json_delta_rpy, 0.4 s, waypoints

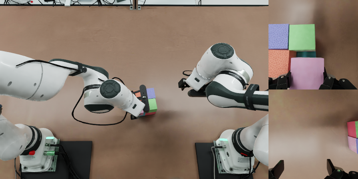R 248 -280 180, 0 0 -100, 0 100 0, 89. L 155 -3 129, 5 -28 -96, -99 -13 -2, 59. Camera -86 7 1022, 36 1 -93, 1 -100 0

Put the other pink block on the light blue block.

{"right": {"position": {"x": -0.2, "y": 0.1, "z": 0.2}, "rotation": {"roll": 0.1, "pitch": -0.1, "yaw": -0.1}}, "left": {"position": {"x": -4.2, "y": -12.9, "z": -18.4}, "rotation": {"roll": -1.5, "pitch": 1.0, "yaw": 0.7}, "grip": 0.21}}
